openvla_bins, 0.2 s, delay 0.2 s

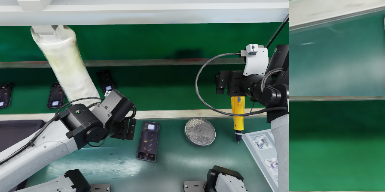R 275 -56 516, -3 -30 95, 100 -2 3, 98. L -97 101 583, 6 12 99, 99 15 -8, 98. Camera 677, 0 -62 -79

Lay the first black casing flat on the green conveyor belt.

128 128 128 128 128 128 255 155 147 146 112 129 134 255
